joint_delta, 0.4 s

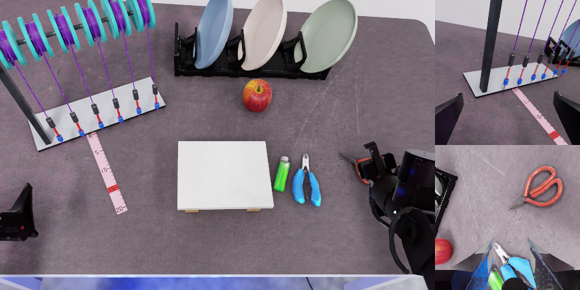R joints -11 53 34 -24 2 58, 283 -365 134, 69 -16 -70, -69 -41 -59, 33. L joints 0 8 9 -14 7 -11, 234 286 157, 97 -14 -22, -9 -97 22, 92. Camera 8 -19 712, 50 -8 -86, -3 -100 8

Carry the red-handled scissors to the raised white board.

R395751691360402676498
